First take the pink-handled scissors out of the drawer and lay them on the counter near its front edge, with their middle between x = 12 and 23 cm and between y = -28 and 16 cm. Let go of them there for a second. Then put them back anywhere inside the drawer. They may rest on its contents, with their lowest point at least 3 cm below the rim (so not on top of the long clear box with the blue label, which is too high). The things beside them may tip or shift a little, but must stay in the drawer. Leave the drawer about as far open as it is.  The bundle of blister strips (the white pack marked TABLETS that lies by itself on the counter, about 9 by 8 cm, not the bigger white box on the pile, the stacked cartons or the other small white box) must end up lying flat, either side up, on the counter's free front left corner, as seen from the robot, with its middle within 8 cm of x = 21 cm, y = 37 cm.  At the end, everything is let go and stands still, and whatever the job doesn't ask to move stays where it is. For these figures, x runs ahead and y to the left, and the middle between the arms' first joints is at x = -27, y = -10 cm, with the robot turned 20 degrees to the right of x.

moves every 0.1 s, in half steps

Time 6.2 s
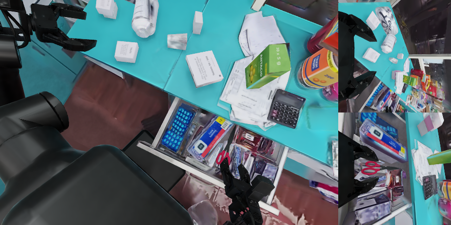C579 R572681233518577561591511460063e506636139 L446618345575558532539500408103e384628265

R491534526
R495512510
hold
hold
hold
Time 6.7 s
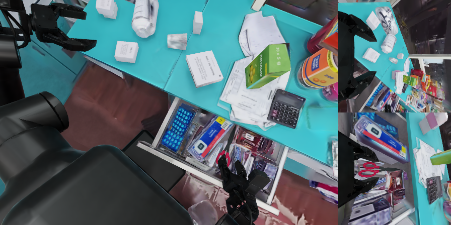C579 R571685237516578560591512459060e508638142 L446618345575558532539500408103e384628265

R504522513495498510487
R507542526490498519487
R509538535495498515486
R511528533498498510492
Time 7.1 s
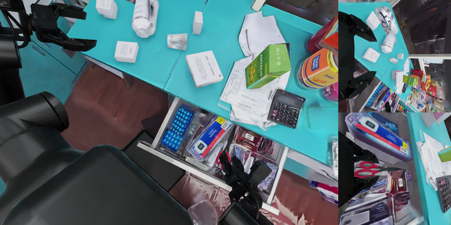C579 R572693240508582557589519459047e515641148 L446618345575558532539500408103e384628265

R503528524
R502524523
R499516514500500500460
R500508506500500500460
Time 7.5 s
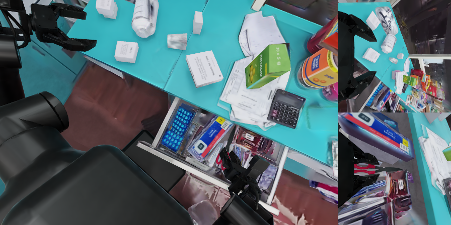C579 R573697244507582556589520460035e517642151 L446618345575558532539500408103e384628265

R501502501500500500465e507496493
R499502501500500500465e507496493
R500502497500500500465
hold
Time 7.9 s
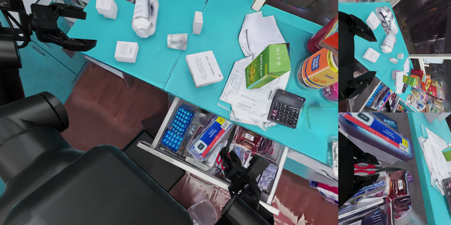C579 R573697244507582557589520460035e518641150 L446618345575558532539500408103e384628265

hold
hold
R496484493
R494466487
R492454483510494493490
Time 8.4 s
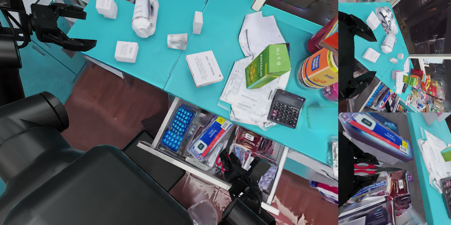C579 R572693242507581558590520460035e516640148 L446618345575558532539500408103e384628265

R493454477519488485490
R487464461519486485490
R484468458521486487490
R486468464519484488490
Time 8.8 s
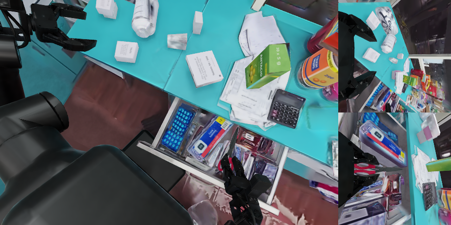C579 R570684237508570571595516473035e508633134 L446618345575558532539500408103e384628265

R488470468515480489490e488452438
R493468480513476491490e510458448
R494468484513474491490
R493456495510472491490
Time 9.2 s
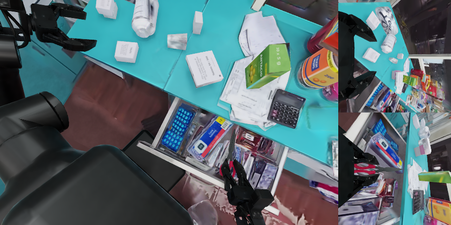C579 R568678235501563578599512490035e508626126 L446618345575558532539500408103e384628265

R491448502506472492490
R484426525501468489490
R478412541498464489490
R475418565495458486490
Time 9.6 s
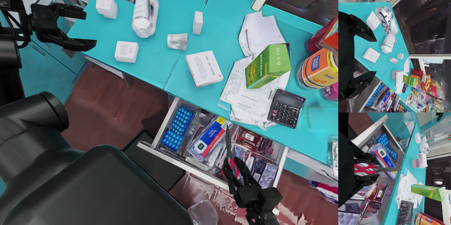C579 R564664239484564575599506515035e524623125 L446618345575558532539500408103e384628265

R475438577491456484490
R468458596485450484490
R469472606482446483490
R473480613482444483490
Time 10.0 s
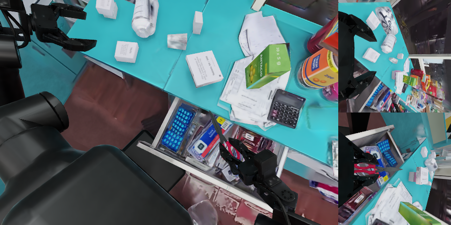C579 R557659256467574559588502547035e555620140 L446618345575558532539500408103e384628265

R474484618482444483490
R479488629487446482490e599480682
R477488639491448484490e569480688
R477488628495456488490
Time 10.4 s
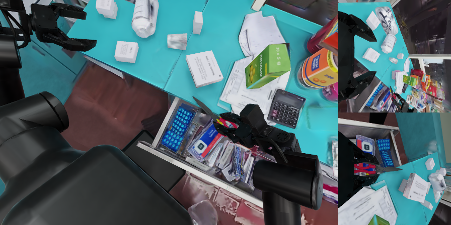C579 R552658278457581539568501574036e572617171 L446618345575558532539500408103e384628265

R483494607496464490490
R489504574497476494490
R489508553500488497490
R492514536
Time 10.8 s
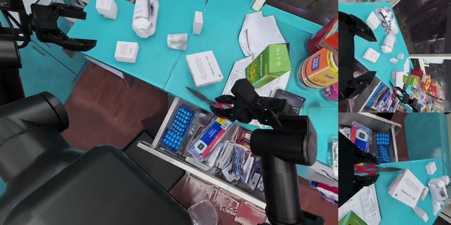C579 R549660292454584531557500582036e574615189 L446618345575558532539500408103e384628265

R488516529
R492510518500498500516
R495504510500498500516
R497502503500500500515
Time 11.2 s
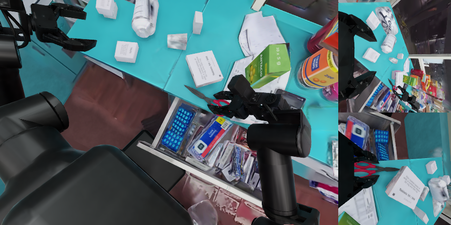C579 R548662295454584530556501583044e572615192 L446618345575558532539500408103e384628265

R499500501501500499507
hold
hold
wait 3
R503490497
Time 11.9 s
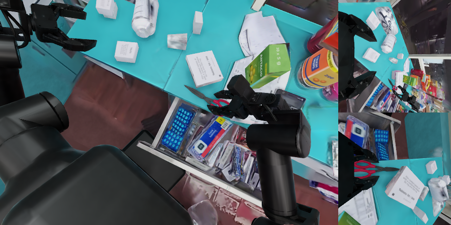C579 R548662295455584531556500583050e573615192 L446618345575558532539500408103e384628265

R507480496
R512474495
R512472495
R510472493
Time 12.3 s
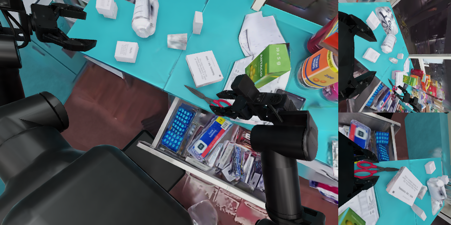C579 R550658294455584531556500583050e574614191 L446618345575558532539500408103e384628265

R510472496
R507482499
R503490500
R500496500
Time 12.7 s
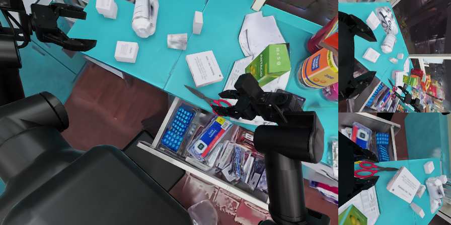C579 R551655293455584531556500583050e575613191 L446618345575558532539500408103e384628265

R500496500
R500496500
R500496500
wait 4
R497508500503500492500
